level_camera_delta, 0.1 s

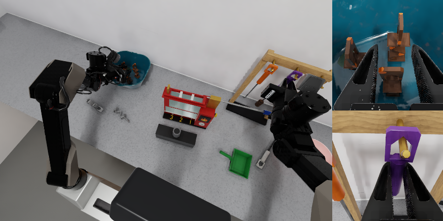R 392 419 297, 45 14 88, 89 1 -45, 15. L -195 629 527, 58 47 67, 75 1 -66, 36. Camera 727, 0 91 42, 100 0 0

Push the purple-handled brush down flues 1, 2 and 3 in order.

R500493500499500500485 L500500500500500500501
